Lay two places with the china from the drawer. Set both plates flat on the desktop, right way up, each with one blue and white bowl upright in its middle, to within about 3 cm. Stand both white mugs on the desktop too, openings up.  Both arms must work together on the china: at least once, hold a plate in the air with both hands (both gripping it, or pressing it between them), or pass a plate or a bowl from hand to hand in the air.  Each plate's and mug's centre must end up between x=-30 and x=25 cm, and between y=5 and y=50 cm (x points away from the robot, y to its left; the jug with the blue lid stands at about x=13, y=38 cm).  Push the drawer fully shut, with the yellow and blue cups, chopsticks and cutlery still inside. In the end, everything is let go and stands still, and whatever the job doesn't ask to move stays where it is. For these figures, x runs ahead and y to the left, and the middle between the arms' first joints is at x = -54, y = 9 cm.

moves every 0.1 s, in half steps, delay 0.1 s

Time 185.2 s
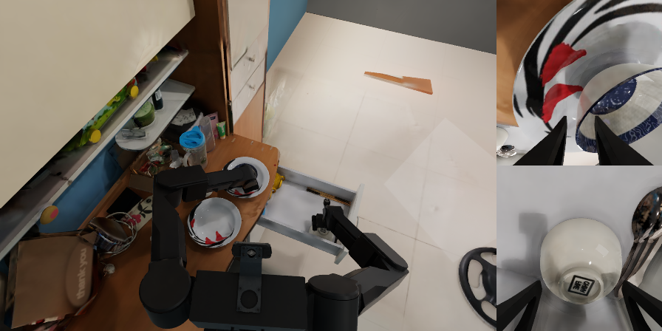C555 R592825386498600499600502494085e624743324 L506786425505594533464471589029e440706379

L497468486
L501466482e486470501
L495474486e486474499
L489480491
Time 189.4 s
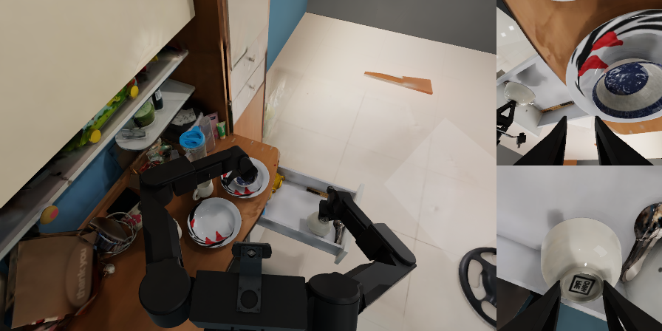C555 R590806393480598496598519492043e627734327 L507766419527596502441515579029e430701377

R475426519504504530490 L494496504475480483500
R485436523507504522490 L491502511483482489500
R485434521507502522490e516468499 L487504511481482491506e494502498
R473424520504502530490e514466501 L490498505475478485506e492504496
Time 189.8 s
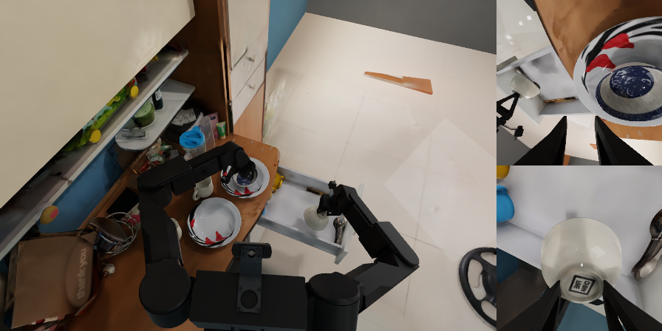C555 R585797395464593496593536489043e629732326 L508763419537593493436531570030e428702376

R489436521507502516490 L487502511486484493500
R479440517505504522490 L485498511483482489500
R463432514504502530490 L490492507475478483500
R475444515505502522490e508482502 L490500509481484489500
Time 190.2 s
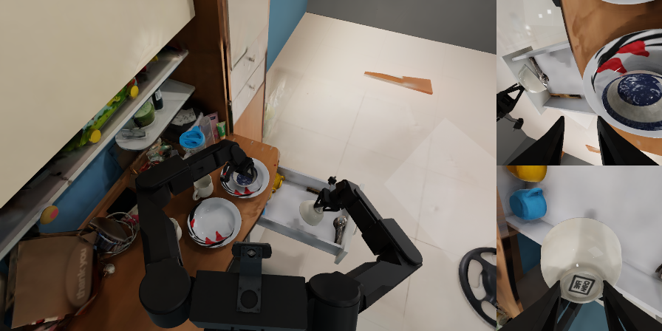C555 R580788397449586497586550487043e630730326 L507760418546587485433546558034e426702376

R467446514505502524490e506482504 L487504511481482489500e494504496
R459436514504500528490 L490498507475478485500e492504496
R475448513505500520490 L482504509484484495500
R465442518507502524490 L483502511483482491506
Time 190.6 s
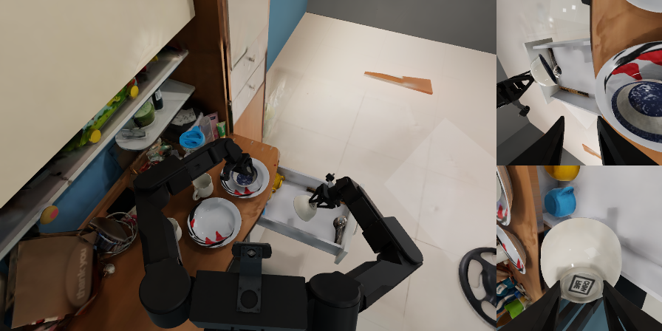C555 R573781398435576498575564485043e630729327 L507757418556580478433560544034e425703375

R447436517506502532490 L490494507475478483506
R455452515505500524490e494502508 L490500509483484489500
R451458511503500524490 L488506509481484491500
R445454511502502530490 L492498506475480485500
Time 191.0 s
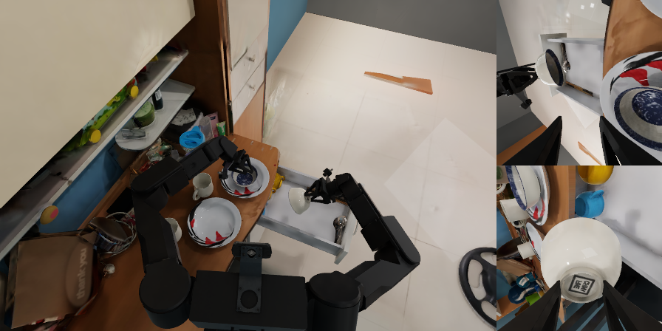C555 R566773401423564500563576484043e629730328 L506754419565571475435570529039e422705374

R457458513503500522490 L492502506481484487500e492506496
R451460513503500524490 L488506509481482489500e490504495
R445458513502504532490e468554502 L490502507475478489500
R457466513504502526490e470554500 L492502506484484493500
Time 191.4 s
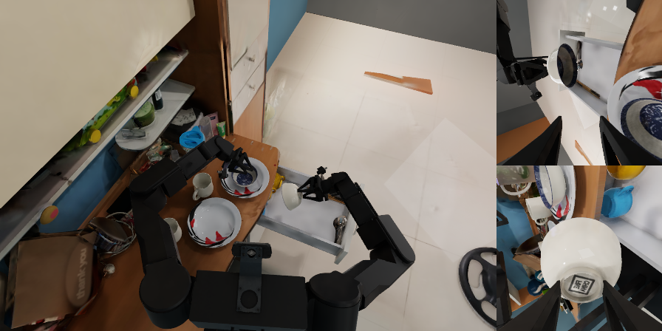C555 R557767403414551502550585483043e626733329 L507751418575560472441580511039e421706373

R447468513504500528490 L492498506483484489500
R445464517502504532490 L498498502473480484500
R465466518503504524490e466544502 L498504500481486489500
R455476515501502524490e450558503 L498504502483486489500
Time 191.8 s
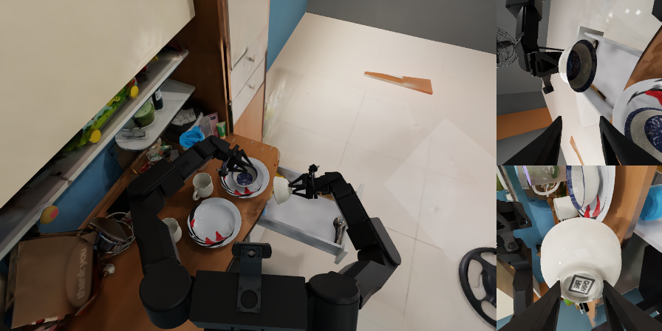C555 R547762405406535503534593484043e620743331 L507747419583549474448585494039e418708372

R449474519500506532490 L502496502477484485500
R457476517502504528490 L498502500481486487500
R465482514501502522490 L498508500485488491500
R475484515501504520490e454540501 L500504498483488491500
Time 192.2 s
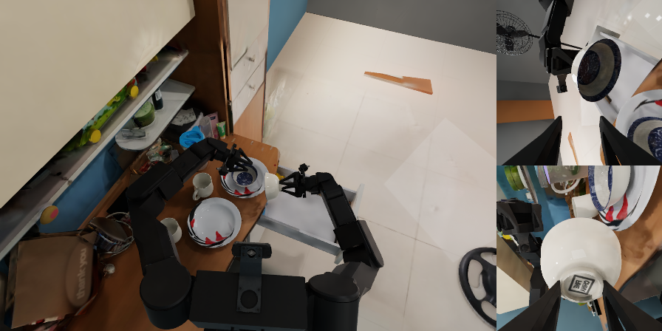C555 R537760407402520503519597483043e610752332 L507745420589539477457588479039e417711370

R475486517501504518490e450544501 L502502496486490493500
R471486512501502520490 L504504494490494493500
R482486509501502514490 L502506494490496495500
R495486510501504512490 L502508496490496495500
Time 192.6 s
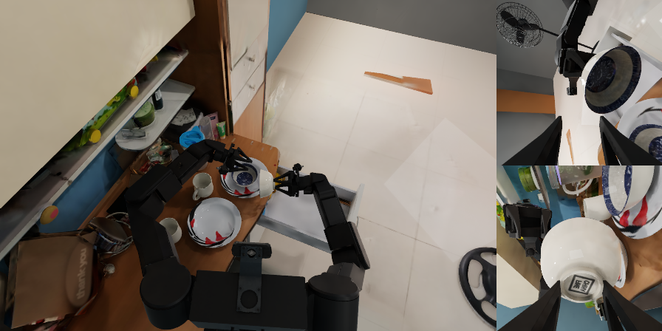C555 R531760409401510505509598483043e603758332 L507743420593532480463588470039e415713369

R494488508501502512490 L502508496492494496500
R488490509501502512490e468522500 L502508496492494496500
R486488509503502512490e466522500 L502508494492496496500
R488486509503502512490 L502508496494496496500
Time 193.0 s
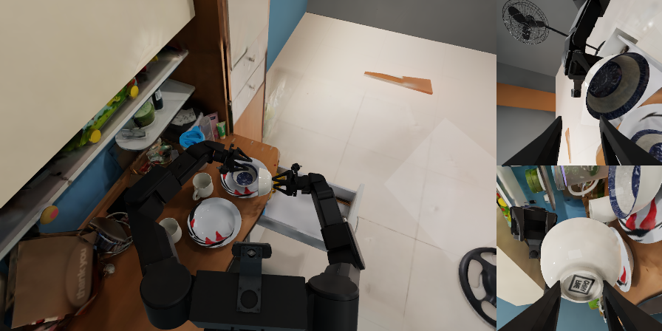C555 R529760411400505506504598483043e599760333 L508742420594528482467587465039e415714369

R496488504500500508490 L502510496
R506488506 L500512494
R506486504 L500512496
R506484504 L500512496
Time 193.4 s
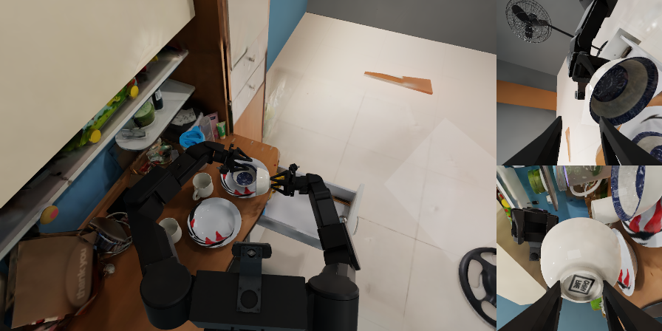C555 R527760411400503506502598482043e597762333 L508742420595527483469588463039e414715368

R506484504 L500510496
R506484504 L500506498
R504490502
R502492500
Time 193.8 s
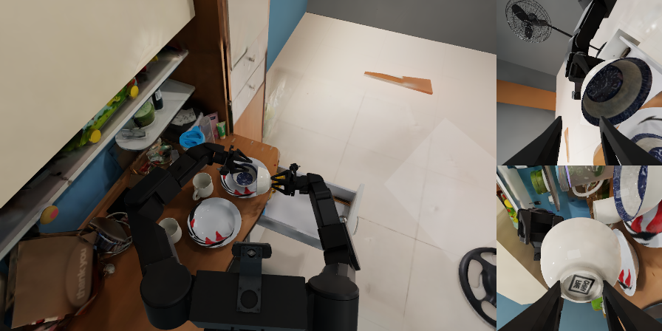C555 R528759412400501506500598482043e597762333 L508743420595527483469587462039e414716368

R500496500
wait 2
L508504500500502498500
L516506499
L534514498498504498500
L552518495498506498500
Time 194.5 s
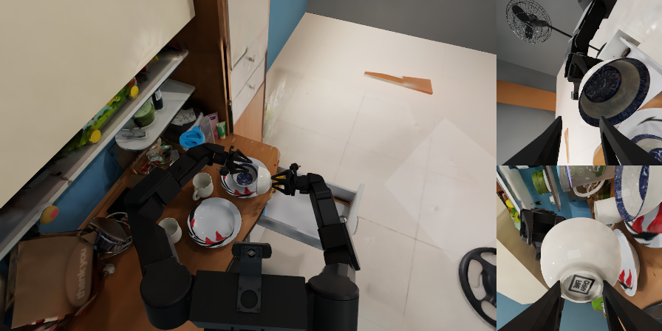C555 R528759412400501507500598482043e597762333 L508744419595526482469587462039e415716368

L564520492
L558522493
L534520498
L524516501
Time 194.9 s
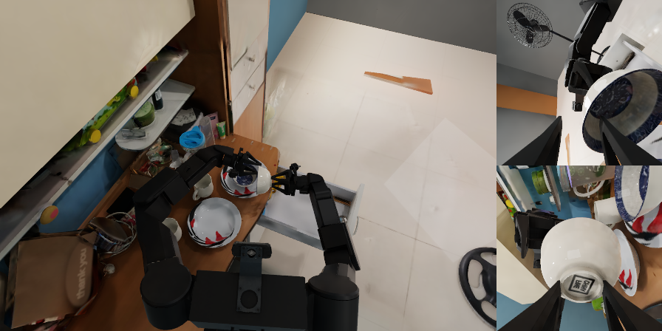C555 R528759412400501507500598482043e597762333 L518745417595524479469588463039e420718370

L514512503
L510510503
L508510502500500502460
L508510504500500502460
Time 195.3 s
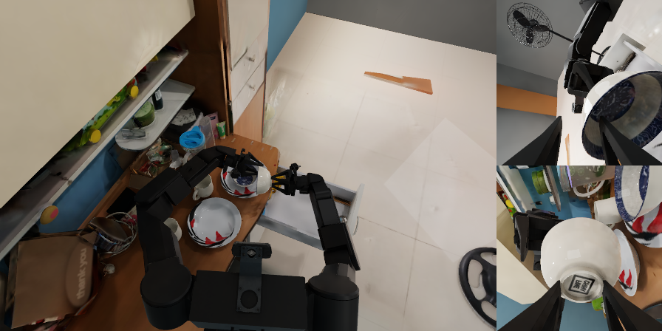C555 R528759412400501507500598482043e597762333 L519746417595524480470588463033e421719371

L508508502500500502474
L506504502500500500494
L506502500500500500494
L506502500500500502494
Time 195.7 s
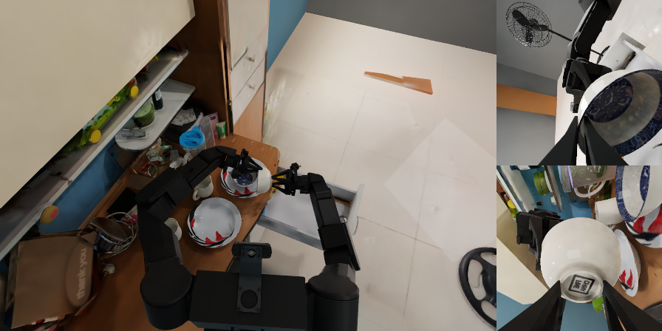C555 R528759412400500507499598482043e597762333 L519746417595524479469588463007e422719371

R498500498502500500526 L504502500
R498498498502500500526 L504500500
R498498498500500500524 L504500500
R500502500498500498506 L502492498
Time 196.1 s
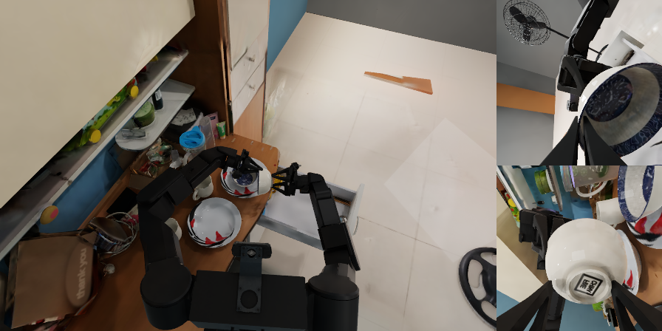C555 R528758412400500507499599483064e597762333 L520748418595526480468587462005e423719371

R502504502 L500492498
R502504502e494506498 L500494498
Re492506498 L500496498
R510500501
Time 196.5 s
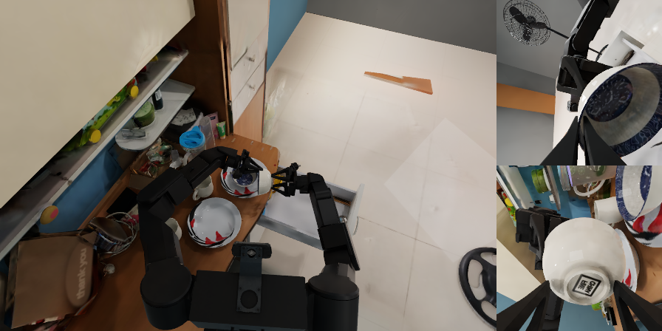C555 R528758412400501506500599483067e596762333 L520748418595526480468587462005e423719371

R524502501 L496498498
R552502497 L488500495496496508496
R576506494 L479502491495494516496
R596510490498508496500 L469496482495494522496
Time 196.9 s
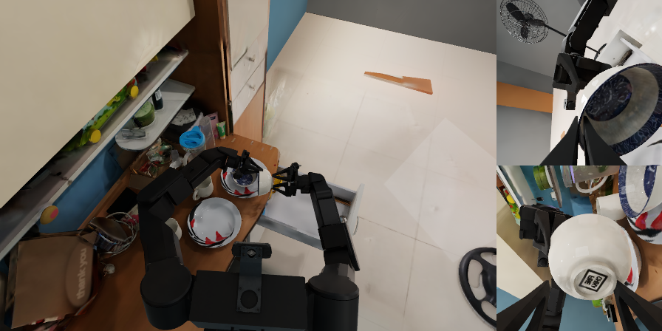C555 R530757410400500504499599483067e597762332 L520749417594529481466585460005e422719371

R597512486498510494500 L453492483496490528496
R571518482498506494500 L461486486499494520496
R563516474498508492500 L469486482499496520496
R568510470497512490500 L467496478494492526496
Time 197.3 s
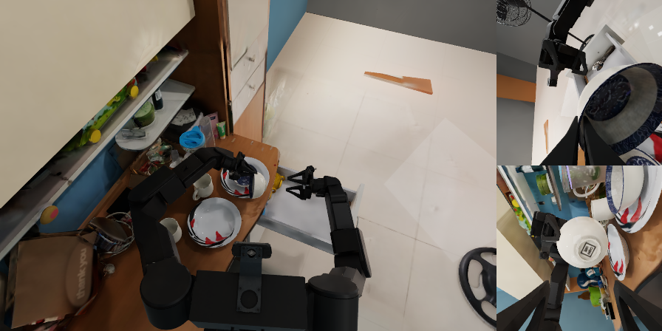C555 R545759408400502508501598482068e606761326 L514750414589544485455576453005e417715370

R568510470499512490500 L467492480495494522496
R572514470499514488500 L463492484499492522496
R566512466497514488500 L463498482496490526496
R560514464497512488500 L467494480495494520496
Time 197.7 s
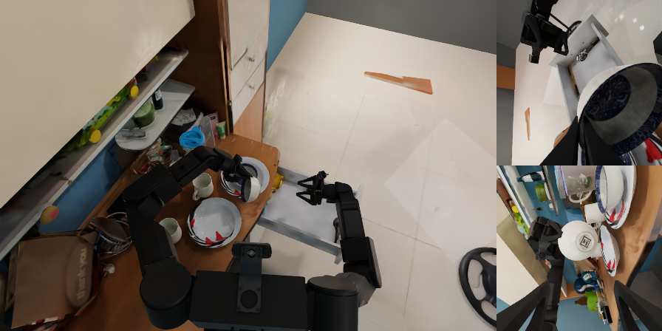C555 R555761403402508516505598482068e612760317 L508752411580559488445564446005e414711369

R568514466499514486500 L467494486497494522496
R568514464499516488500 L461498484496492526496
R560514464497512488500e523498445 L467494488497492520496
R564518464495514488484 L467496490497492520496
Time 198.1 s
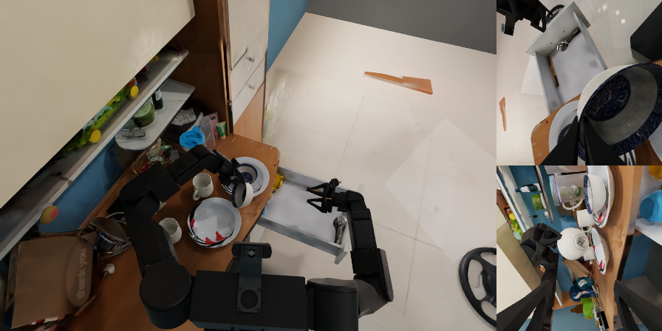C555 R566763397404515525510597480068e618759307 L503755407569572488438550440005e413709369

R564514466499516486484 L463498488495490524496
R560518464497512486491 L469494490497492520496
R566520464497512486489 L472494494499492520496e494460500
R566518466499516486489 L467498490495490524496e496446504
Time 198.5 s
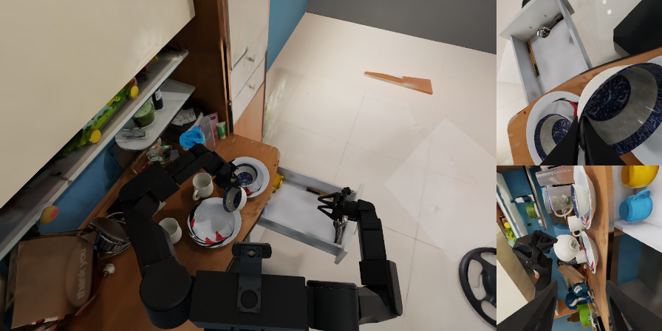C555 R576766391408521532514596477049e622758296 L498757403557581488434536434005e412707369

R560520466497514486493 L458506496498492528496
R562522464495512486488 L456514495496488526496
R566520466497514486488e509492447 L455522493494486530496
R562524466497514486493e505494450 L456516499496490526496e506440504
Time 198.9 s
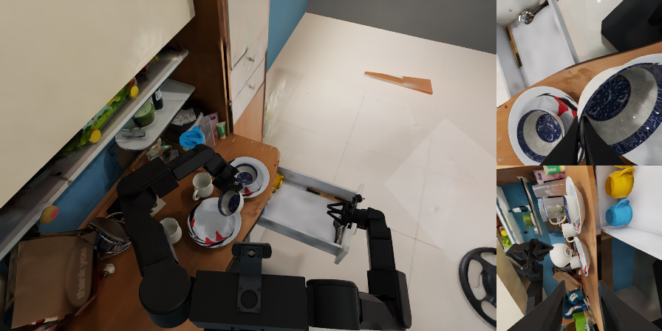C555 R586770385413527540518595475030e625756287 L494759399543589487433522430005e414700370

R558526467497514488488 L456514505496488526496e512432505
R562528464497514486488 L456516497496486530496
R562526466495514486493 L462518498498490526496
R562530468495514486493 L466522494494492526496
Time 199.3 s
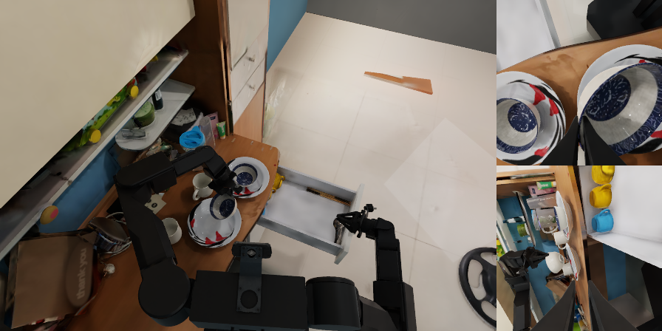C555 R596775379418533547522593472013e626755278 L487763397528595486435507424005e417690371

R564534468497516484492 L472522494492488531496
R560534468495514486500 L474518500496492526496
R562540468493514488500 L472520500498492526496
R568546470495516486500 L468524498496488530496e541472512
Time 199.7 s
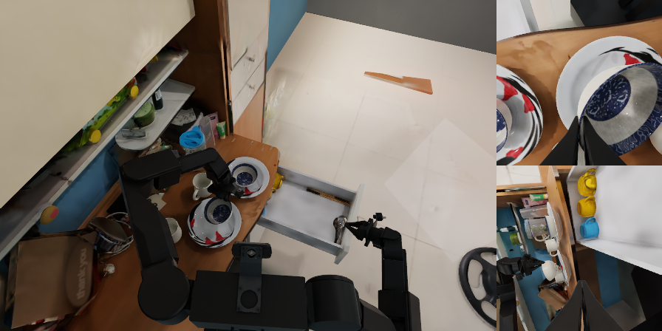C555 R604780374425539554526592470000e626754271 L482768394512598481440492420005e423684373

R564546470493516486500 L474520498496492526496
R558554469491516488500 L480522503495492524496
R559554473493516486500 L478526503495488524496
R553552473493516490500 L476524505497492524496e523518509
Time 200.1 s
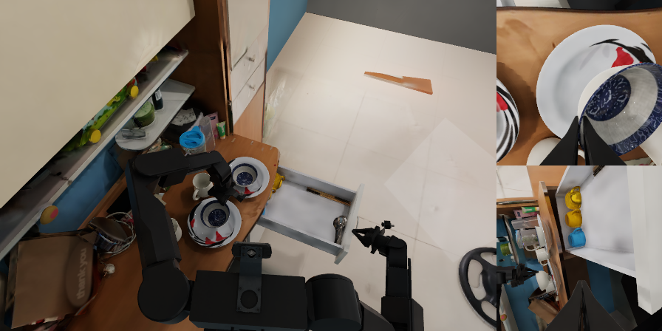C555 R613787370433545560531589467000e626753266 L479773391496597476448478418005e430682376

R547562473493516490500 L484524505499494516496e502534506
R545570473493516490500 L494536504498492506496
R539566474492514494500 L490538497496494506496
R535572474492512494500 L492530502
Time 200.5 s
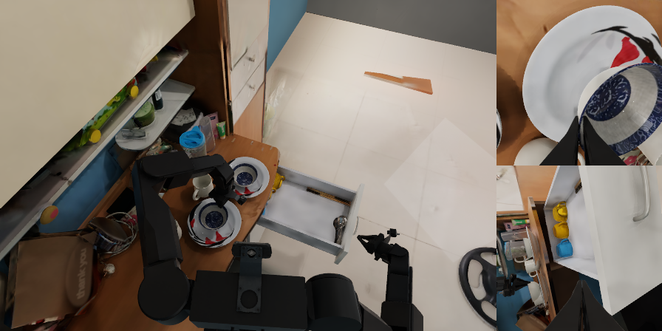C555 R620797367442550565533587463000e624754263 L476778391487596475453472416005e433687377

R531576478496508494500 L496530504e488548499
R525572481494508498500 L496530502e482552497
R515580485492506500500 L502528496496496494496
R508578496 L488518507
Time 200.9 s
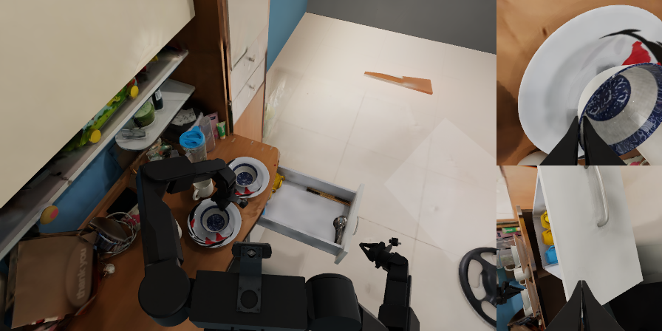C555 R624808363446552567534586461000e621757263 L477784390485595474453470417005e433694378

R508570496494502500500 L489508515502494500496
R504576492492504502500 L488508509
R500582494e476532533 L490510503
R498566498494502502500e478528531 L490510503
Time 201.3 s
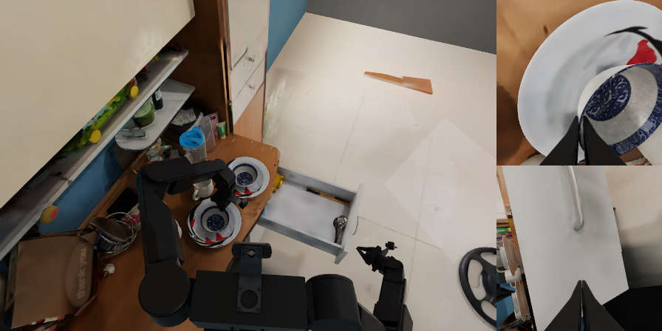C555 R625820363447552567535585462000e619761268 L477785391485596475453471417005e433696378

R496552496494504504500 L488510503e484518495
R502540494 L488510503e484520495
R504528496 L490510501500496498526
R502518496 L488508501500496500526
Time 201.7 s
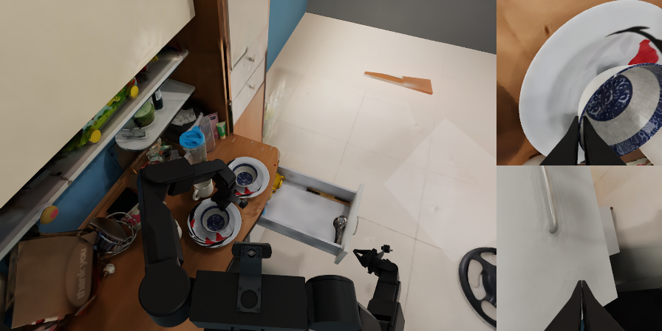C555 R624828364447552567533586461000e616765272 L477786392486596475453471417007e432697377

R500512496 L492504498500498502521
R502510496 L498496502
R500510496 L500494502
R500508498 L500496502
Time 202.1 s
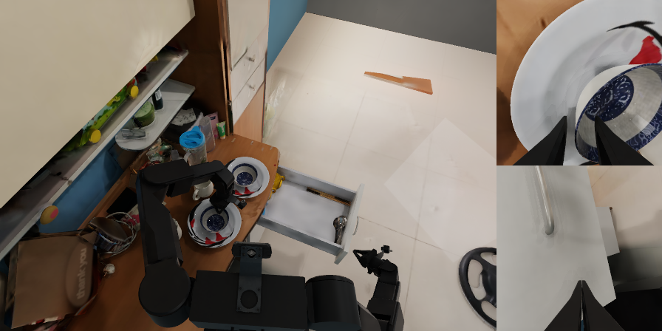C555 R624829363447552567533585460000e616765273 L476787391485596474454471416029e431698377

R500506498 L500496502
L502490504
L502486504
L504474508
